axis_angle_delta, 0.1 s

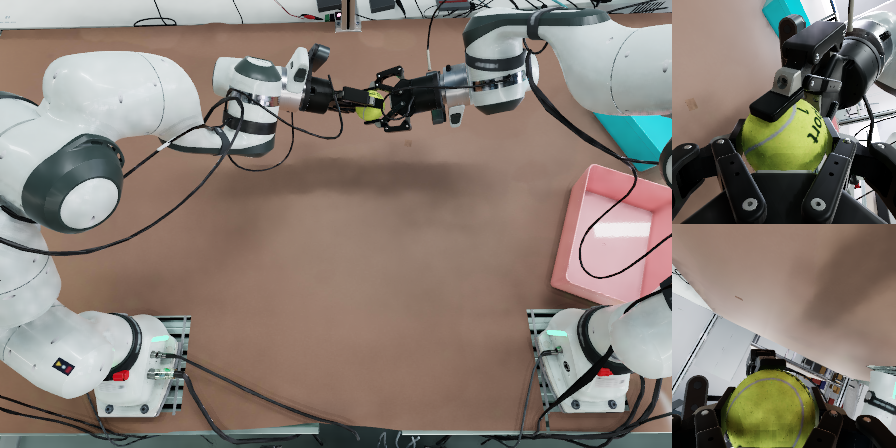R 510 -30 226, 2 94 -34, -91 -13 -40, 68. L 509 -52 230, 0 -94 -33, -42 -30 86, 69. Camera -49 28 1024, 33 2 -95, -1 -100 -2

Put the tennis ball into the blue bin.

right position: -0.1 0.0 0.0; rotation: 0.39 0.92 0.00 0.6; gripper: 2.8
left position: 0.0 0.0 -0.1; rotation: 0.33 -0.32 -0.89 0.1; gripper: 3.5
